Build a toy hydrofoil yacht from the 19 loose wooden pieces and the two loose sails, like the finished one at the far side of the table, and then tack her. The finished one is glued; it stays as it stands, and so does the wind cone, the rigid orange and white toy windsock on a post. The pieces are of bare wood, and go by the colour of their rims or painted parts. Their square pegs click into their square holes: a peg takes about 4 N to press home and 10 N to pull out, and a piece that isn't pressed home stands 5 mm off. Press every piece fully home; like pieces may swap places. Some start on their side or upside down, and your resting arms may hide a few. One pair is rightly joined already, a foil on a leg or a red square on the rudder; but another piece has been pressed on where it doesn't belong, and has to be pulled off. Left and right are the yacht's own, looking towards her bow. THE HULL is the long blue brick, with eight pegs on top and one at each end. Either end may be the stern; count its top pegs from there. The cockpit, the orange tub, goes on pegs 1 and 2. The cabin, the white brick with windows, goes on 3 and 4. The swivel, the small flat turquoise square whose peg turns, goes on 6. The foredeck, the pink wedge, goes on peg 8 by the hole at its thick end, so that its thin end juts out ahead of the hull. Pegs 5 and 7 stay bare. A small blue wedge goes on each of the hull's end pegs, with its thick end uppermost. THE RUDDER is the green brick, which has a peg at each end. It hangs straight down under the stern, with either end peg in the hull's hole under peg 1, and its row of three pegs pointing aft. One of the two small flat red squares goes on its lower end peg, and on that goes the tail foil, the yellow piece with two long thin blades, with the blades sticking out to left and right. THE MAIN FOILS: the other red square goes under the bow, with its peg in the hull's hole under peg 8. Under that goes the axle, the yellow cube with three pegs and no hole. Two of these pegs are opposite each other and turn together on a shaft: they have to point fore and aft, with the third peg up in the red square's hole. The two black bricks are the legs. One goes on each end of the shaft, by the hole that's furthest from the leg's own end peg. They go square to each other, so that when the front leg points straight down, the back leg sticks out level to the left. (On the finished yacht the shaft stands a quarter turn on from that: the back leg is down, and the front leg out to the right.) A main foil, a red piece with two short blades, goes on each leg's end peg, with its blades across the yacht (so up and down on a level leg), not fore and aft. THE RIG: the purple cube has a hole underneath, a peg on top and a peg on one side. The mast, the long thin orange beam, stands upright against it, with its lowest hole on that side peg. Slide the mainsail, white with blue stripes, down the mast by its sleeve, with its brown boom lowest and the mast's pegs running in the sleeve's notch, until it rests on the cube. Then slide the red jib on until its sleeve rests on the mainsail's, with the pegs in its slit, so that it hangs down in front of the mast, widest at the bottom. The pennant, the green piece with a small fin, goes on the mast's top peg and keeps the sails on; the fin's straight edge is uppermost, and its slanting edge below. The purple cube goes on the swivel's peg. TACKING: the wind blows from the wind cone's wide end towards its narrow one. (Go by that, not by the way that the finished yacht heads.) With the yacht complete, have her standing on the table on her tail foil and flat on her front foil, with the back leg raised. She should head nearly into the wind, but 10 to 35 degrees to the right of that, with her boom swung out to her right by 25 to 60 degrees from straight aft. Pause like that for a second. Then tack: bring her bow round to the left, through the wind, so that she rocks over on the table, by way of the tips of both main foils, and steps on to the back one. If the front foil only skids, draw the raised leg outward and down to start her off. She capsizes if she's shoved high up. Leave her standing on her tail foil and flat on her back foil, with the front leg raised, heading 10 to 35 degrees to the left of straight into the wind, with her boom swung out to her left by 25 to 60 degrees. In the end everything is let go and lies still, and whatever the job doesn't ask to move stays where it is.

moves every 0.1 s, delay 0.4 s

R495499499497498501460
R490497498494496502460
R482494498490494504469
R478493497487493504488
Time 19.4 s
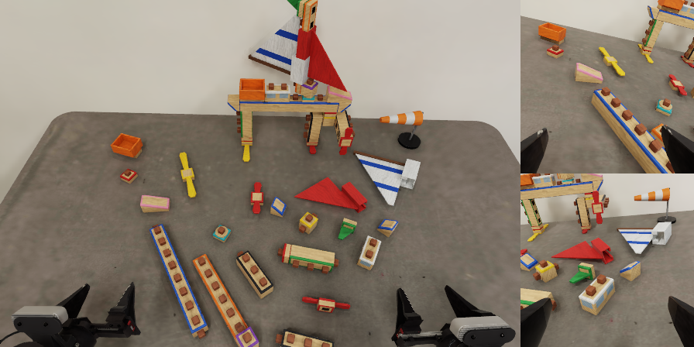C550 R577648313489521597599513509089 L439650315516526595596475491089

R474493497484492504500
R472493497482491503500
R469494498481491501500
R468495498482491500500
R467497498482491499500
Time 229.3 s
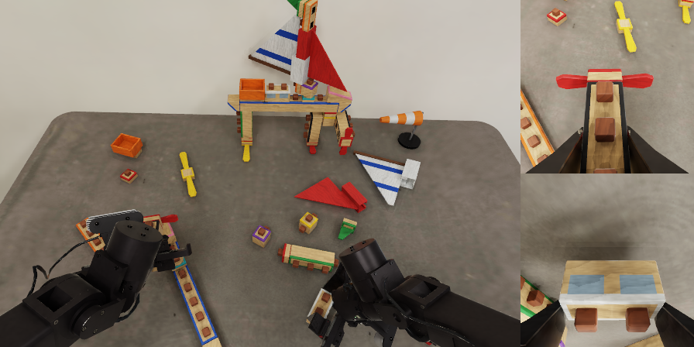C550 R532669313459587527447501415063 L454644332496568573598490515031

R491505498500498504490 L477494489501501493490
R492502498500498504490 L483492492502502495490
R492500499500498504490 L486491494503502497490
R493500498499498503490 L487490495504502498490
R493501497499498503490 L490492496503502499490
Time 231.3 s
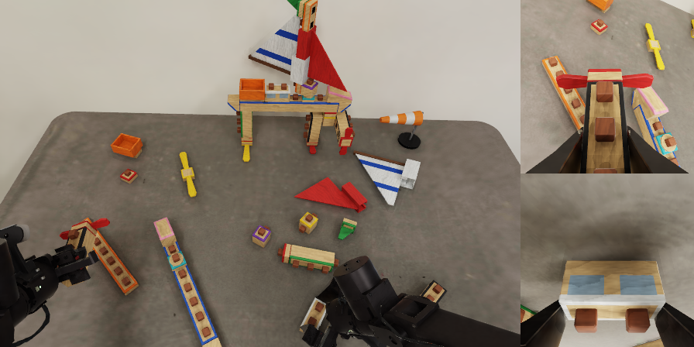C550 R529674310456585529447501415063 L426637324504563577594471519031

R497501495 L500498501
R497501495
R497501495
R497501495
R497501495
R497501495
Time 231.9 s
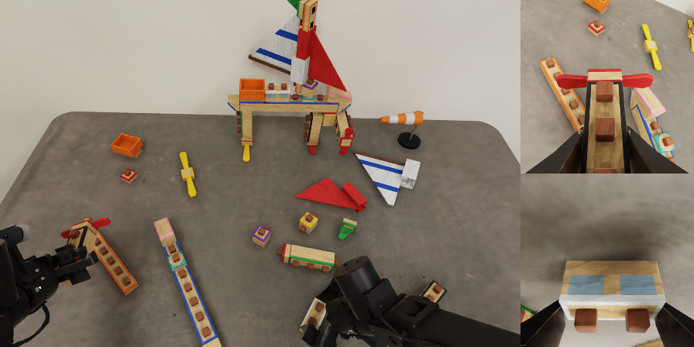C550 R529674310456585529447501415063 L427636324505563578594471518031

R497501495498498501514
R497501496498498501514
R498501496498498501512
R497496500
R497496501
R498497501
R499498501
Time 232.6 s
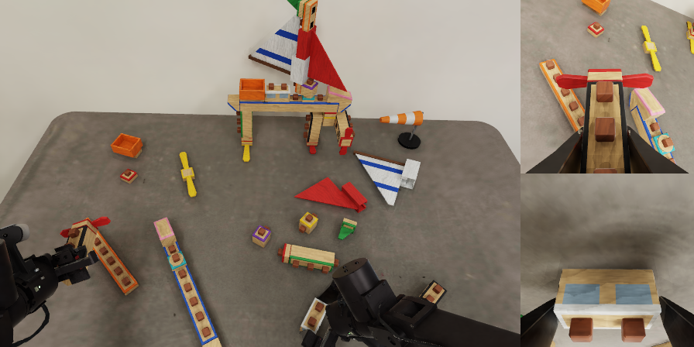C550 R529676309457586527448500415075 L427636324505562578594471518031

R506490500501502500500 L502496506497498500490
R513482500502503499500 L503491513494496500490
R516477498502502498500 L507494522491492500490
R517478495 L511501528488489501490
R512487496 L507504519491491501490
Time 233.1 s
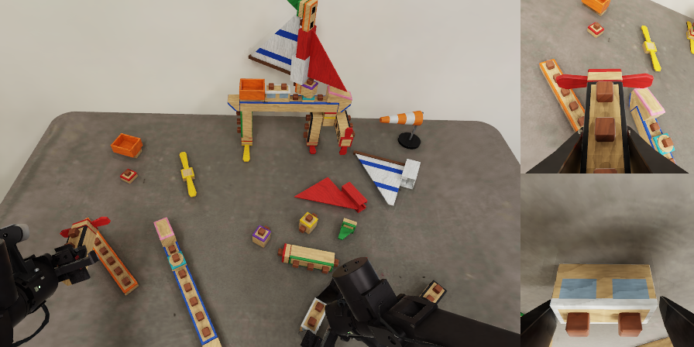C550 R529674309455585527448500414075 L427635325505563578594471518031

R515490504502499496500 L509507517493491503490
R520489512505499494500 L514509521493490505490
R522485516507499494500 L519511526493490505490
R526485516507498492500 L519513522495490506490
R530484517507497490500 L520514518497491507490
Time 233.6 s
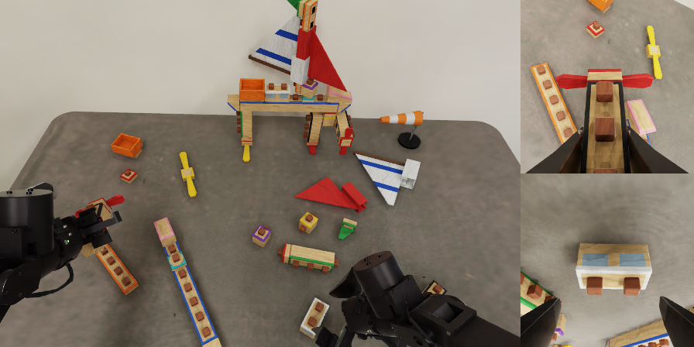C550 R535665309457585529447503415075 L432633336496572570592475530031

R532483518508497489500 L522515518497491508490
R521490511505498493500 L512508511499493505490
R522490509504498492500 L512510508500494506490
R528487510504498491500 L518513509501494508490
R534483513506497489500 L526519512501494509490
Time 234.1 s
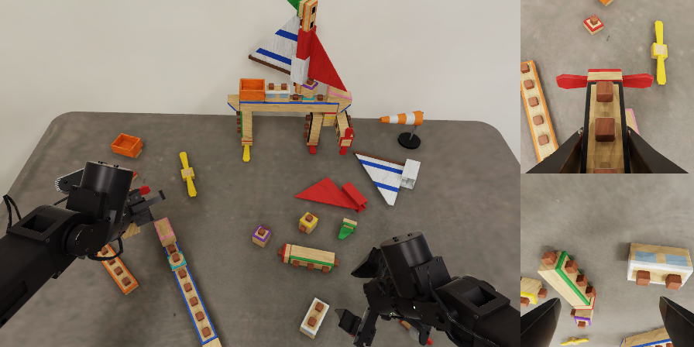C550 R547656316466586538450517415075 L446639347484576563591486540031

R523490507504497492500 L514511507502495506490
R524490505504497491500 L513510505503495506490
R530486505504498490500 L519513506504495507490
R535482507505498488500 L527520506504496508490
R534484504503497488500 L526521505505496508490
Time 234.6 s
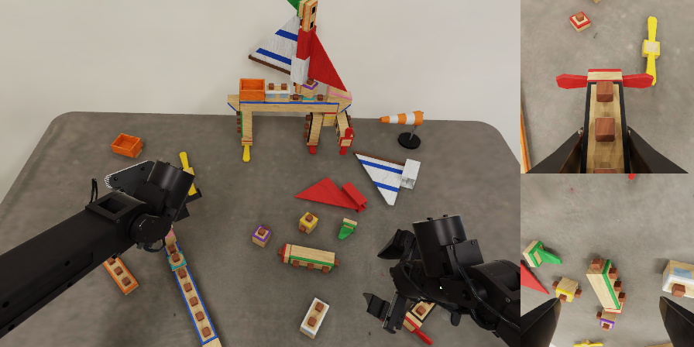C550 R558650321474587543455528415075 L456645352475574562589493544031

R534485501503497488500 L525520504506496508490
R530487500502497489500 L520518502506496507490
R528487498502497489500 L519520500506497507490
R529486497501497489500 L520522499507497507490
R523490497501498491500 L513518498505497506490
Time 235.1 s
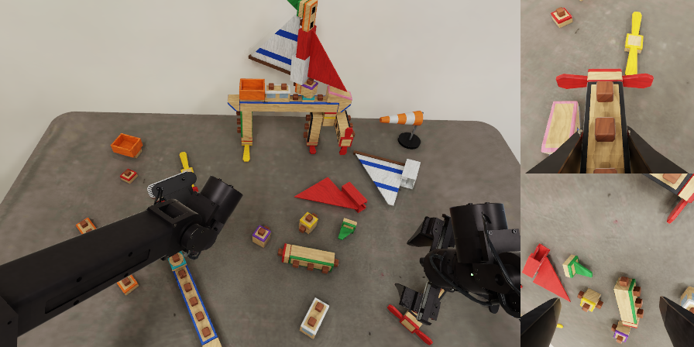C550 R572643323485587547462539416075 L469653355467567566589498546031

R520491497501498492500 L512518496506498506490
R519492497500498492500 L511517497506498506490
R516492498500499493500 L508517496505498506490
R509496499500500496500 L505515495504498505490
R505499499 L503513496504498504490
